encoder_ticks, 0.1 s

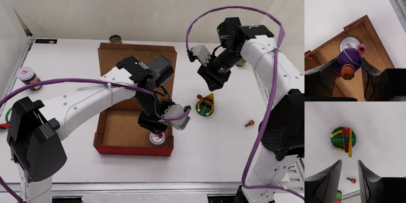R joints 7 115 107 -71 -13 -53, 407 -247 134, 16 24 -96, 87 -49 2, 30. L joints -46 118 106 -70 35 74, 242 -44 124, -33 -48 -81, -84 55 2, 42. Camera -1 5 702, 51 -4 -86, -2 -100 4
2123,3357,3271,1239,1899,1448,30,1521,3386,3253,1253,2446,2893,42

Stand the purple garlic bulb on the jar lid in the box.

2123,3357,3271,1239,1899,1448,30,1518,3382,3175,1348,2444,2890,0
